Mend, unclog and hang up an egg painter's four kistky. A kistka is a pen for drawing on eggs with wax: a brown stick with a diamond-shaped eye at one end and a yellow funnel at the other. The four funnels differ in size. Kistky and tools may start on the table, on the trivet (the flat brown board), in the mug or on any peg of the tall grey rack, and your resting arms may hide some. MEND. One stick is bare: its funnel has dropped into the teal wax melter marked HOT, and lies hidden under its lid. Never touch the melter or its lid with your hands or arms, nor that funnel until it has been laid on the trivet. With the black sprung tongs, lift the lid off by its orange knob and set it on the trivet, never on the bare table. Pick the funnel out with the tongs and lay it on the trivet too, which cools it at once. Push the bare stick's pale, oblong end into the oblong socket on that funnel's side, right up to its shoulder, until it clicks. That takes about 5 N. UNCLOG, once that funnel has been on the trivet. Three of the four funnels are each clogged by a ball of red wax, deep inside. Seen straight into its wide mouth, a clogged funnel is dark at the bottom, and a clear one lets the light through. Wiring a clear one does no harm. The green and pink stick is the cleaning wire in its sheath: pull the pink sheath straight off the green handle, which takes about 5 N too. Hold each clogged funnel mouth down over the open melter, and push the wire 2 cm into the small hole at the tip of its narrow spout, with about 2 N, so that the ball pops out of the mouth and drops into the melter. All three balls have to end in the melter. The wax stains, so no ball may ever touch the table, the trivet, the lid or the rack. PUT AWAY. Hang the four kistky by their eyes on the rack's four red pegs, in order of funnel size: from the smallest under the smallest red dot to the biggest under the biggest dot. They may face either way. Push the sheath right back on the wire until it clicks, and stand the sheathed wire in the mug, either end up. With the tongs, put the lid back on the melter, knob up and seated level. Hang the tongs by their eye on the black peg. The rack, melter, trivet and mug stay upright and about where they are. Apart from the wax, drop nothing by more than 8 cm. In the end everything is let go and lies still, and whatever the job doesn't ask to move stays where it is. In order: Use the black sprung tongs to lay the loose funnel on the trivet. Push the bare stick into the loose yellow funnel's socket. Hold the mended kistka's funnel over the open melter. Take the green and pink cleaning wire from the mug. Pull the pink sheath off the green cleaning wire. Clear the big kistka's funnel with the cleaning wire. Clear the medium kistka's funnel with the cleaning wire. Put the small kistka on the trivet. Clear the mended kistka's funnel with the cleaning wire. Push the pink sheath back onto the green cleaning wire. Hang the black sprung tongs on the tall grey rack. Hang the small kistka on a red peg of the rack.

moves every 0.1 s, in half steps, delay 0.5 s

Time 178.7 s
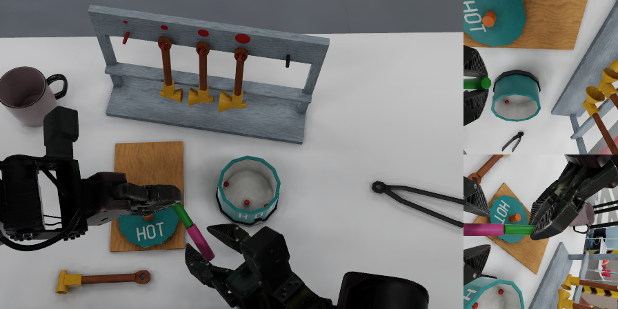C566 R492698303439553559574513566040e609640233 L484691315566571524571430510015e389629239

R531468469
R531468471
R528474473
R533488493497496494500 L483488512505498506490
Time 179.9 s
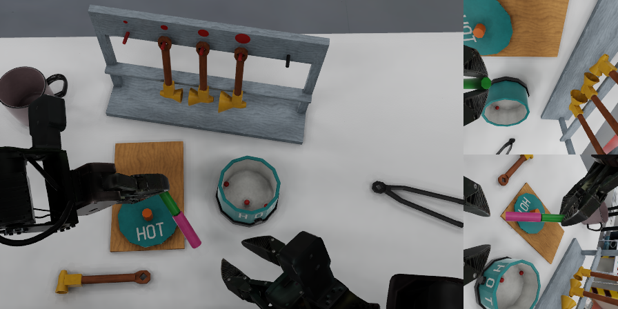C566 R509695297443564550571509569040e620625232 L476686321559574532577436506015e386626239

R539496528497494488500 L463472530511496511490
R541498528497494488500 L463476530511496513490
R554504523492492483500 L450476539514494517490
R564502534492490479500e494494521 L440468546516492517490
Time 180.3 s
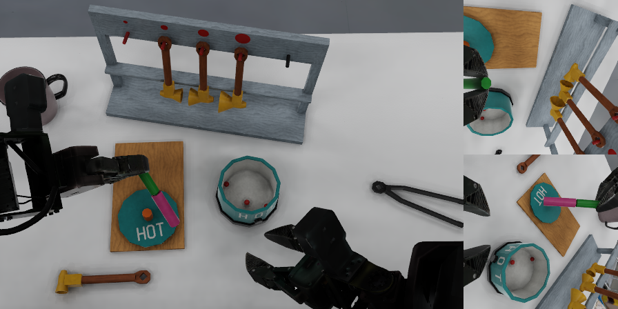C566 R519696301447574542567505574044e623620236 L468681328550577540583444504015e384622239

R539498526497494486500e495502513 L461476532511496511490
R535496529497494488500 L459480530511496513490
R548504521492490485500 L449480537516494517490
R560502534494490480500 L438474546518492518490
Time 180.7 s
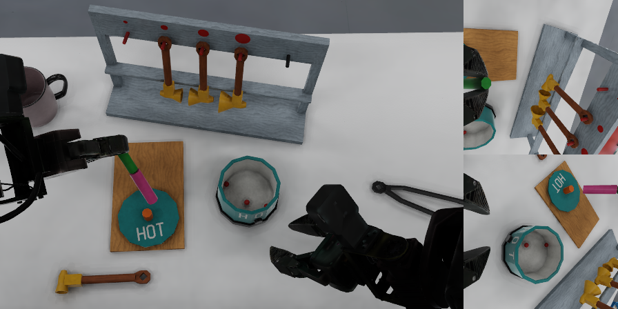C566 R531698305455583534562502578045e623617240 L458676336540577550588453502015e382619239

R536500523495494488500 L461482530511494511490
R534500523495494488506 L459482530511494511490e500504498
R550506521492490483506 L446482539513494515490
R559504528492490481505 L438480544516492517490
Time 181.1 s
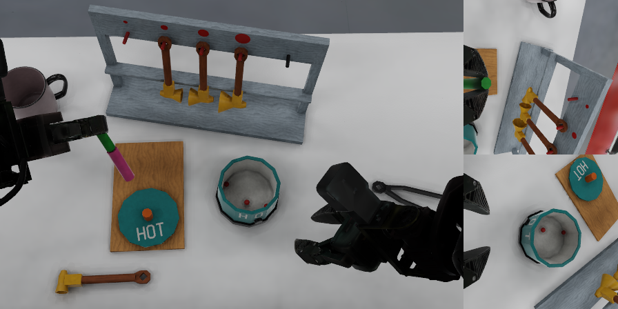C566 R540699308462588528558499581045e622616243 L450672342531576557592461501015e381617239

R536500521495494486500 L461488528511494511490
R536502521495494486500 L461488530511494511490
R546506522492490485500 L448488539513494515490
R561506528492488481500 L438486544516492517490
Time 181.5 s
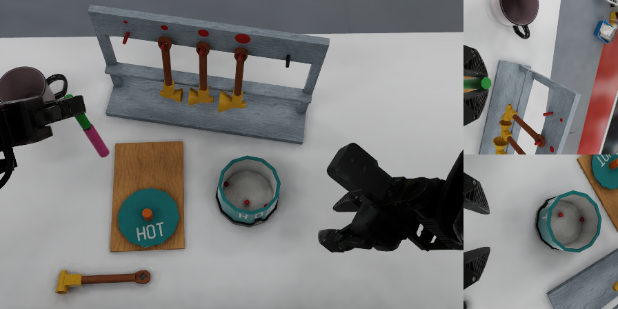C566 R550700312471593521553498585049e620614248 L440668350522573565595470502015e381616238

R538502518495492486500 L461492528511496511490
R538502518495494486505 L462496526511496511490
R548506519490490483505 L447496537513494515490
R561506528490488479500 L438498542514492517490
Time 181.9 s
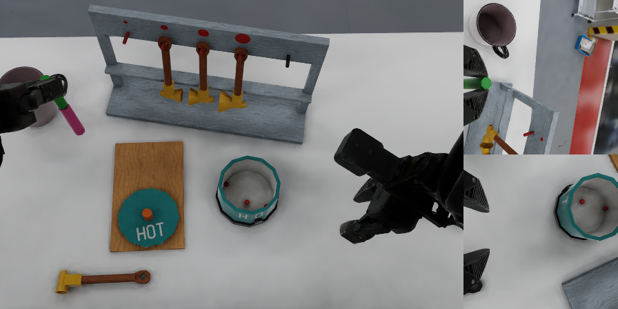C566 R561702317482597513547497588051e619611253 L429666358510567574598481504015e381616238

R538504520495492486500 L460500526509494511490
R542504520494492484500 L466496523509494509490
R548506519492490483500 L463496528511494511490
R551504525492492483500 L463500528509496511490
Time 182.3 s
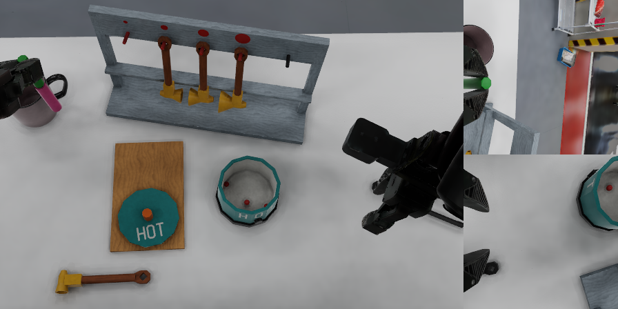C566 R571703320493600506541498591055e617608258 L419664365501560580599490506015e381616239

R540504518495494486500 L472500521507498507490
R532502515495494488500 L485498510
R525502512495494492500 L494500503
R519500512497496492500 Le504508500
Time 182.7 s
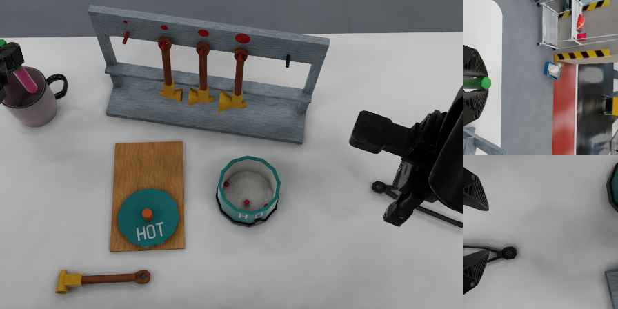C566 R580704324504600501535498594055e614605263 L412663371493554584600497509015e382617239

R517500510497496494500
R511500509498496496500
R515500509499498494500
R511500507497498494500
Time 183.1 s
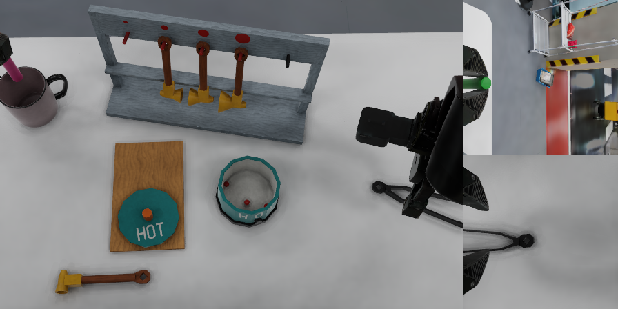C566 R586705326510599497532499595055e612604266 L409663373492552585599499510015e382618240

R511500507498496496500
R509498507
R502498504
hold
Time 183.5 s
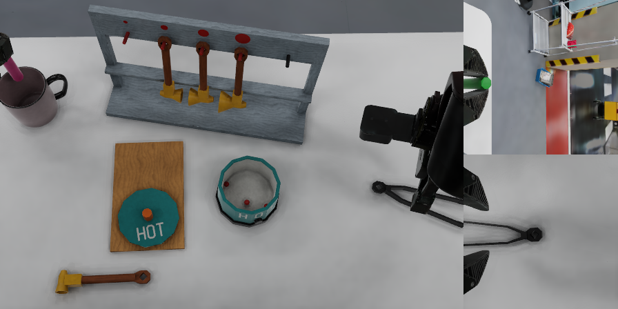C566 R590705327514599496530499595055e611603267 L409663373492552585599499510015e382618240

hold
hold
hold
hold
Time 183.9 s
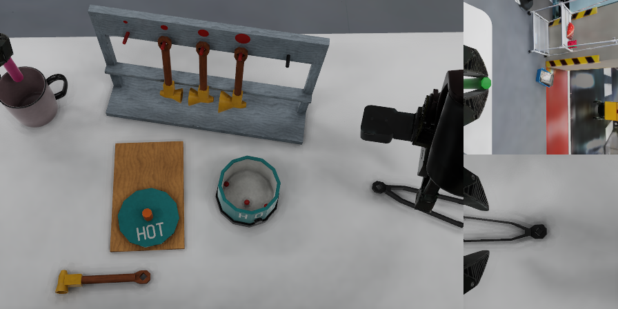C566 R592706328516599495528500596055e610603268 L409663373492552585599499510014e382619240

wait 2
R502512500500502498500 L500512498
R504522498 L502524498498498500490
R507538493500504500500 L504548498496498498490
R507548491500506502500 L504564496494500497490
R507542491 L501576494494500499490
R503532494 L500574496
R502520498 L504568496
R500514498 L502562496
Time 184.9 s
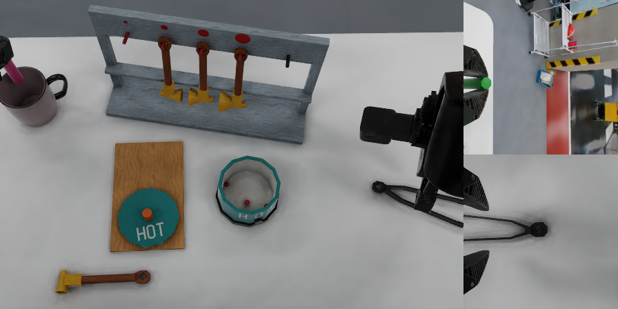C566 R593710328517598496530499595055e609605268 L409669373491553585599499511014e384621240

R498506498500500500460 L500546498
R498502498500500500460 L502536498
R498502500500500500460 L500518498500500500520
R496502500500500500471 L502508498500500498520
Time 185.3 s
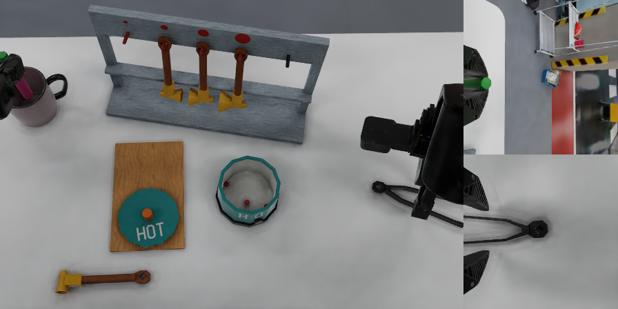C566 R594716327516599495531500595055e608608268 L409681373491554584599499511014e386625240

R498502500500500500482 L502502500500500500517
R498502498500500500483 L500502500500500500507
R498502498500500500483
hold
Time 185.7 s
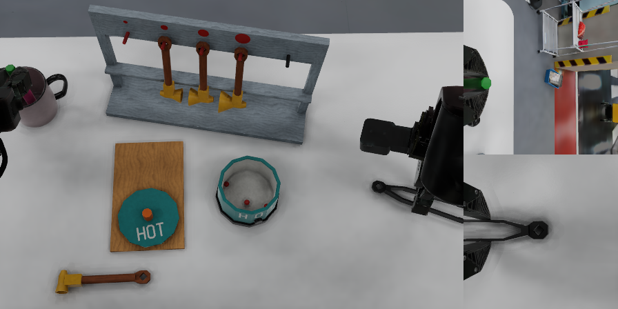C566 R594716327517598495532500595019e608608268 L409687373491554584599499511021e388627240

hold
hold
R498486498
R498470498
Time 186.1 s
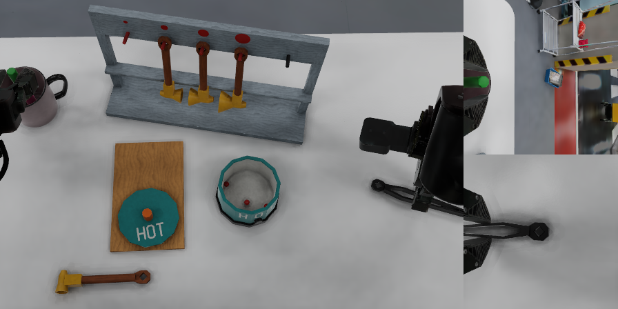C566 R594716327517598495532499595018e608608268 L409687373491554584599499511032e388627240

R488448499503500506490 L501492494
R478434500505502510490 L503482486
R482452500503502508490 L501484488
R466466499505502512490 L501478486
R445470491508504517490 L500470480
R433464492510504523490 L500462476
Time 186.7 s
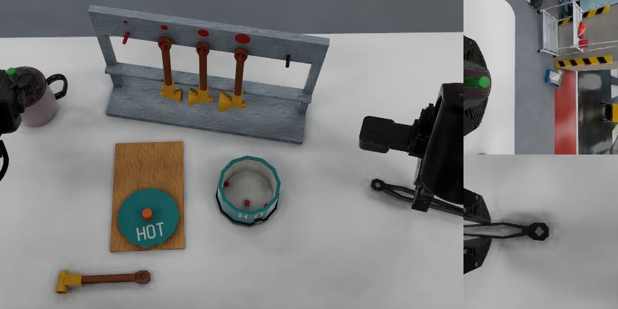C566 R592710326514599495532500595018e610605267 L409686372492554584599499511032e387627240

R459478496506502516490e514510479 L500476484
R461478496505502514490e512512481 L503482486
R445476489506504520490 L502480484
R431468489508504523490 L500472484
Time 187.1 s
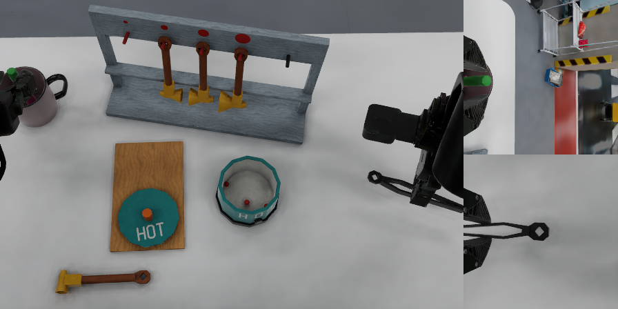C566 R585703326506600499533499594018e613603265 L410683369492554584599499511032e385625238

R457476494506504516490 L499480488e495498488
R455478492506502516490 L499490494e499504492
R445472491508504521490
R433468488510504523490
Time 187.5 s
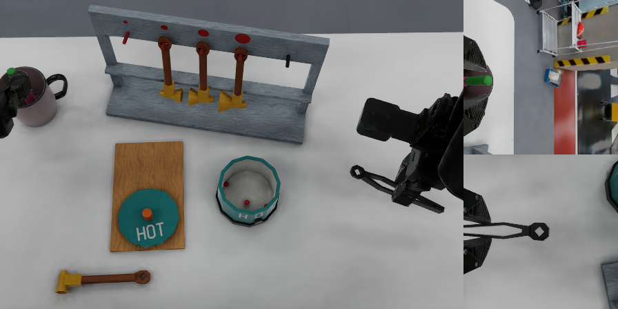C566 R574698325493600503535499594018e616604261 L410678366492554584599499511032e383622235

R459478494508502515490
R457480488506500516490
R446476487506500520490
R432470483508498523490
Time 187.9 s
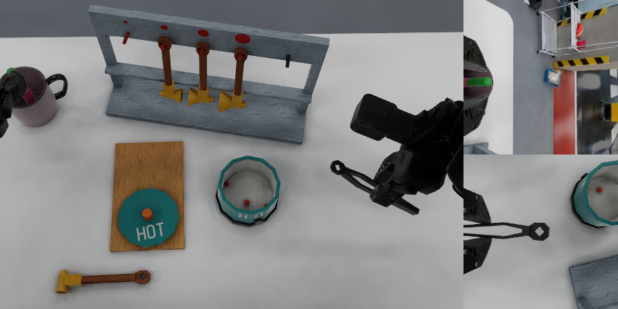C566 R563693323480598509537499593018e618605257 L410676364492554584599499511032e381621233

R461482490506500516490
R460484486506498516490
R446480483508496519490
R435476476508496523490e509516473
